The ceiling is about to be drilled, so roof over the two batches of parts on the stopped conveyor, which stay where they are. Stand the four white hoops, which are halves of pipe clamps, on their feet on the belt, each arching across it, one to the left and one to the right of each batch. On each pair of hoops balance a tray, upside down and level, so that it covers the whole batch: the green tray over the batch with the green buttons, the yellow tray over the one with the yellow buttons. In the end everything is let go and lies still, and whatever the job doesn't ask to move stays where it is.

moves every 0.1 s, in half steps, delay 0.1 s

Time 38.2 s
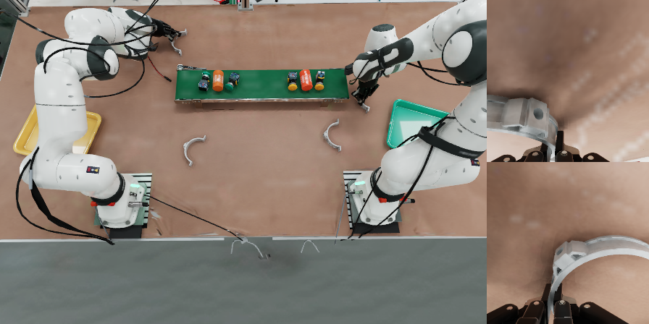C573 R636764399515594469590500544007e635608346 L416763500557571541441500581009e379653375

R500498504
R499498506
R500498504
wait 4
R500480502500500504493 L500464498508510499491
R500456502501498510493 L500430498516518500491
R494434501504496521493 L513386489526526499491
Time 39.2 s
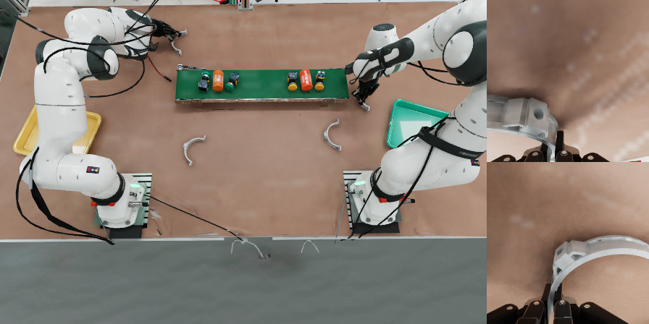C573 R637762401515594470590500544007e635607344 L417762499558570541444498583009e379651374

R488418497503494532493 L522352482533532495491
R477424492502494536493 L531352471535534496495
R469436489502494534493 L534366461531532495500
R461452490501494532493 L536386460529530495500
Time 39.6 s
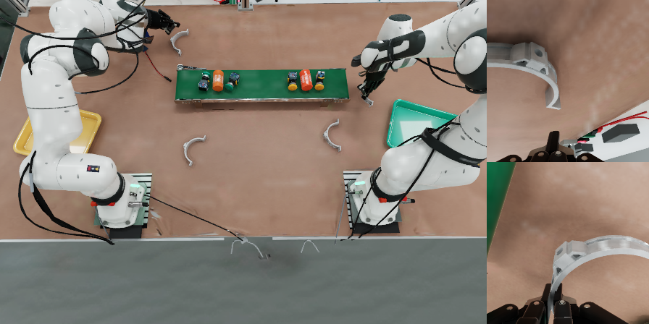C573 R636752402503596474588510546007e636603337 L421743498566563542458484589000e376642370

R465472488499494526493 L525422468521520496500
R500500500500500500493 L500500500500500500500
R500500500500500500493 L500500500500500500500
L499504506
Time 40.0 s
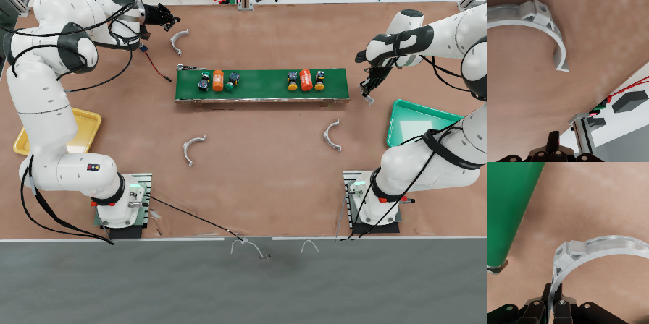C573 R635748402499597475587513547007e637601333 L424737494569560541464480591000e375635367

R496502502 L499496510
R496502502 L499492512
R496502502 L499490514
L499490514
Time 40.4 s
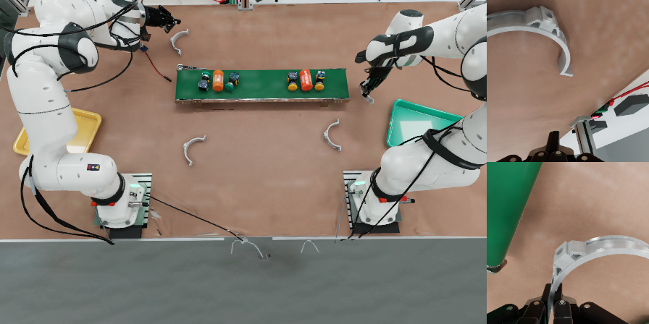C573 R634748402499597475587513547007e637601333 L424737493569560540464480591000e375635367

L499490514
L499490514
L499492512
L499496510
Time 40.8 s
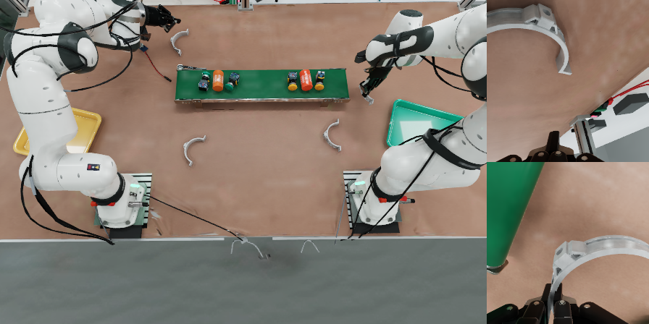C573 R634748402499597475587513547007e637601333 L424736494569560541463480591000e375635367

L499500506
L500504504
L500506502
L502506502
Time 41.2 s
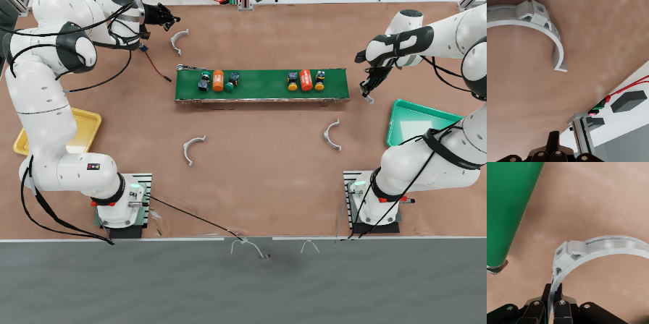C573 R634748402499597475587513547007e637601333 L423736495569560541464479591000e374635367

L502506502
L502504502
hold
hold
